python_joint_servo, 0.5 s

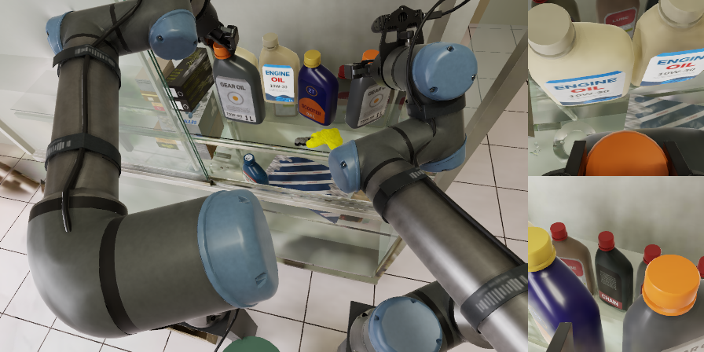R joints -55 -68 -126 -23 79 8, 506 -98 619, 76 30 -57, 36 -93 0, 76. L joints -63 -74 -101 -72 75 31, 504 254 639, 46 -7 -88, -14 -99 1, 45. Camera -131 -64 1102, 51 22 -83, 25 -96 -10
right.servo_j([-0.955, -1.179, -2.192, -0.394, 1.374, 0.134])
right.gripper.move(0.076)
left.servo_j([-1.106, -1.284, -1.755, -1.263, 1.300, 0.533])
left.gripper.move(0.045)

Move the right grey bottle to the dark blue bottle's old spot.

right.servo_j([-1.075, -1.229, -2.142, -0.384, 1.478, 0.059])
left.gripper.move(0.005)
